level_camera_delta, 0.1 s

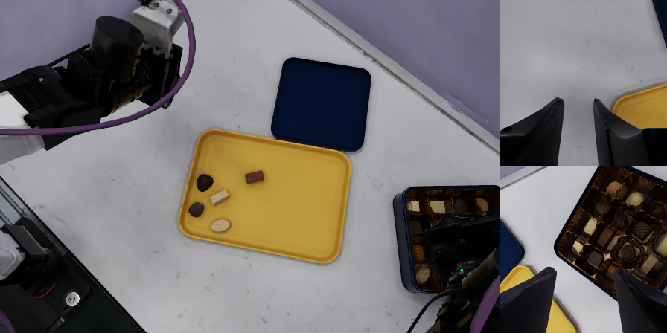R 297 592 63, 54 59 60, 51 34 -79, 56. L -148 600 337, 35 64 69, 89 2 -46, 28. Camera 762, -2 96 28, 100 2 0

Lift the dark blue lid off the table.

R453473499528494519499 L541505513500487499499
